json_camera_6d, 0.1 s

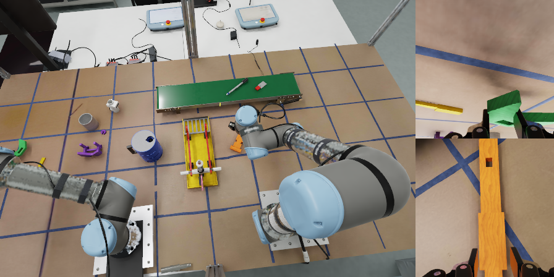R 175 -27 1061, 13 19 97, 90 39 -20, 38. L -983 82 1052, 62 -5 79, -52 -77 36, 30. Camera 1019, -2 -42 -91
{"right": {"position": [0.175, -0.027, 1.061], "rotation": [0.414, -0.902, 0.122, 0.900, 0.387, -0.199], "gripper": 0.038}, "left": {"position": [-0.983, 0.082, 1.052], "rotation": [-0.589, 0.635, 0.500, -0.523, -0.771, 0.363], "gripper": 0.030}}

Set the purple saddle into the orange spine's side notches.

{"right": {"position": [0.178, -0.029, 1.076], "rotation": [0.414, -0.902, 0.124, 0.900, 0.386, -0.200], "gripper": 0.066}, "left": {"position": [-0.983, 0.082, 1.052], "rotation": [-0.589, 0.635, 0.499, -0.523, -0.771, 0.363], "gripper": 0.000}}
